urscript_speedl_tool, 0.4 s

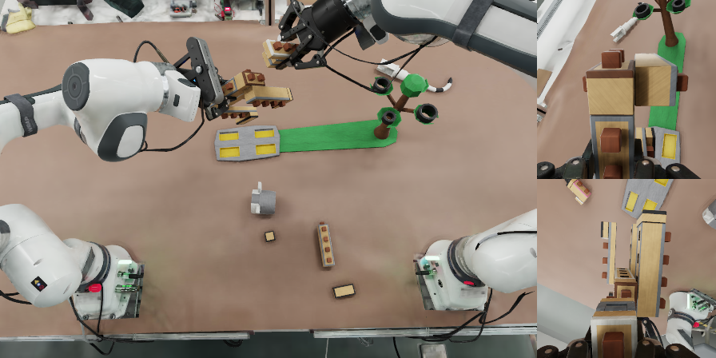R 17 534 468, -70 71 -4, 37 32 -87, 31. L -102 638 457, 52 72 45, 29 35 -89, 31. Camera 1032, -1 94 35, 100 1 0

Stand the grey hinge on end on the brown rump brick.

speedl(in_tool([-0.003, -0.001, 0.050, -0.01, 0.00, 0.02]), a=5) # right
rq_move(254) # right
speedl(in_tool([0.001, 0.003, 0.000, 0.00, 0.00, 0.00]), a=5) # left
rq_move(254) # left
